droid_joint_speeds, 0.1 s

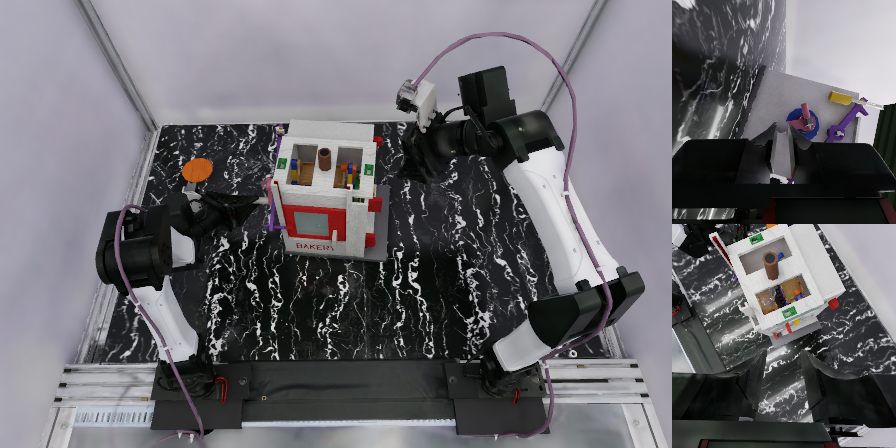R joints 18 90 105 -61 -32 -28, 327 -114 333, 40 69 -61, 87 -50 0, 49. L joints 8 111 35 58 44 -86, 408 230 92, 78 -58 -23, 27 -2 96, 16. Camera -183 11 959, 52 1 -86, 0 -100 -1

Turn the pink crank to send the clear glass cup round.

[0.00, 0.00, 0.00, 0.00, 0.00, 0.00, 0.44, -0.01, 0.00, -0.01, 0.02, -0.01, -0.01, 1.00]
